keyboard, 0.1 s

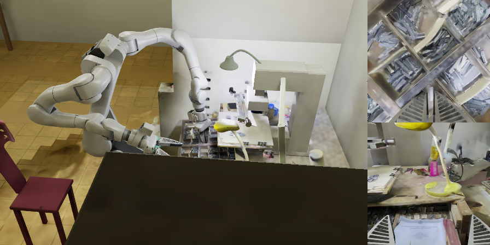R -26 1062 1300, 93 35 -9, -11 2 -99, 119. L 128 1343 1752, 16 99 1, 69 -12 71, 9. Camera 1217, 0 56 83, 100 0 0

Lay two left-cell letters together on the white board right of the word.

L> f1
